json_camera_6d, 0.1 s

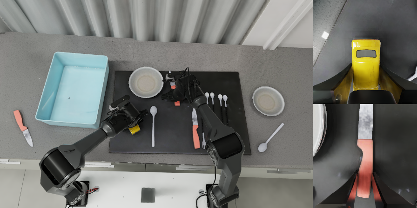R 92 -28 989, -9 22 97, 98 -15 12, 25. L -109 78 928, -9 22 97, 86 -47 19, 41. Camera 921, 3 -38 -93
{"right": {"position": [0.092, -0.028, 0.989], "rotation": [-0.171, -0.964, 0.205, 0.981, -0.148, 0.123], "gripper": 0.025}, "left": {"position": [-0.109, 0.078, 0.928], "rotation": [-0.501, -0.853, 0.144, 0.860, -0.474, 0.189], "gripper": 0.041}}

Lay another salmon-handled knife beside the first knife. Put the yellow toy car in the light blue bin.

{"right": {"position": [0.096, -0.048, 0.952], "rotation": [-0.146, -0.984, 0.107, 0.983, -0.132, 0.128], "gripper": 0.000}, "left": {"position": [-0.108, 0.063, 0.891], "rotation": [-0.499, -0.860, 0.107, 0.866, -0.493, 0.082], "gripper": 0.000}}
